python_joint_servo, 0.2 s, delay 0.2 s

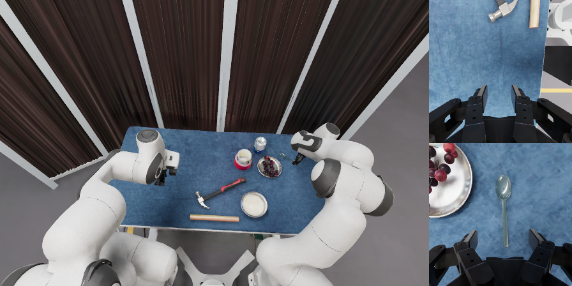R joints -34 32 17 -112 2 145 -122, 607 -422 59, 10 15 -98, 83 -56 0, 72. L joints -10 -36 12 -162 9 126 37, 328 260 225, 0 0 -100, -100 -5 0, 34. Camera -94 16 1158, 57 3 -82, 9 -100 3
right.servo_j([-0.602, 0.564, 0.297, -1.953, 0.029, 2.539, -2.137])
right.gripper.move(0.072)
left.servo_j([-0.171, -0.635, 0.206, -2.828, 0.150, 2.197, 0.642])
left.gripper.move(0.034)

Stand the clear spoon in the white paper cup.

right.servo_j([-0.599, 0.622, 0.291, -1.923, 0.006, 2.560, -2.169])
right.gripper.move(0.032)
